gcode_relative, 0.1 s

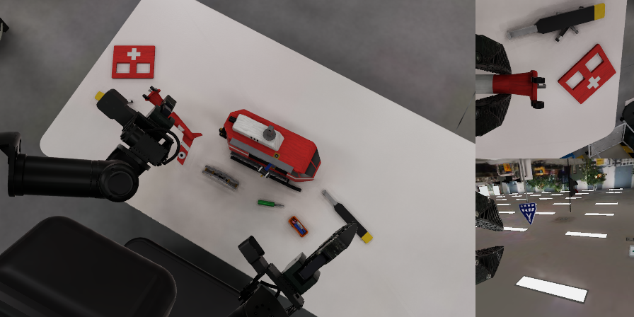R 373 -268 276, 87 -31 39, -38 8 92, 21. L 453 257 84, 56 33 -76, 82 -32 47, 24. Camera 168 -121 1179, 23 13 -97, 49 -87 0

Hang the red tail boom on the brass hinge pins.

T1 G91 G1 X0.0 Y0.0 Z0.0 A0.0 B0.0 C0.0 S21.5
T2 G91 G1 X-3.8 Y1.0 Z3.8 A1.7 B-0.2 C-3.8 S0.0
